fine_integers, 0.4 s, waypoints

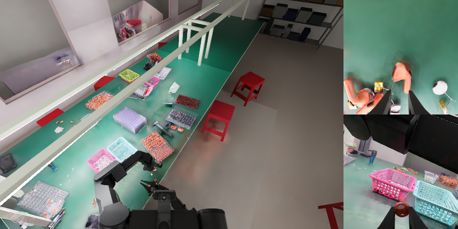R 280 169 113, 35 91 23, 86 -41 31, 13. L 414 120 18, -3 -18 -98, -97 23 -2, 16. Camera -76 -22 1215, 66 -1 -75, 1 -100 1
28044,16853,11315,-11703,-11202,-18528,1333,41445,11982,1811,18625,-23603,1849,1619

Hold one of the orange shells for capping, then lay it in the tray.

28049,16846,11316,-11702,-11202,-18529,920,40820,11674,1360,18438,-23488,1837,1650
